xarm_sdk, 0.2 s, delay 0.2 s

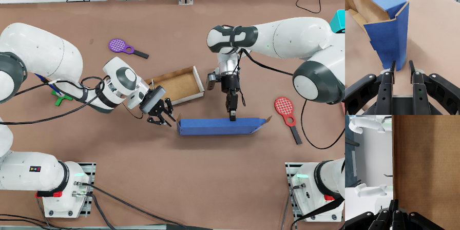R 223 -177 156, -99 -1 -11, 11 -2 -99, 4. L 233 73 81, -49 -64 -60, -78 63 -4, 26. Camera -65 22 1036, 33 4 -94, 1 -100 -4
right.set_servo_cartesian([223.3, -177.1, 155.8, -96.1, 1.3, 90.2])
right.set_gripper_position(35)
left.set_servo_cartesian([233.1, 72.9, 81.2, -176.5, -53.2, -132.0])
left.set_gripper_position(249)

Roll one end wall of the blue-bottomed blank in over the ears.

right.set_servo_cartesian([228.5, -168.0, 127.7, -100.0, 0.9, 89.7])
right.set_gripper_position(0)
left.set_servo_cartesian([228.1, 46.9, 87.1, -176.5, -53.7, -127.4])
left.set_gripper_position(248)
